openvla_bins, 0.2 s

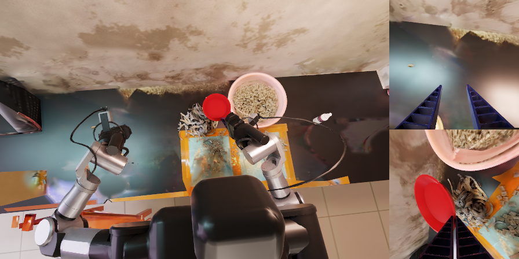R 129 -46 1009, -32 -43 84, 32 79 53, 6. L -329 -13 967, -16 -41 90, 97 -23 7, 44. Camera 1121, 0 -24 -97

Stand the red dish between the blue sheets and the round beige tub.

89 146 131 125 123 99 0 128 128 128 128 128 128 108
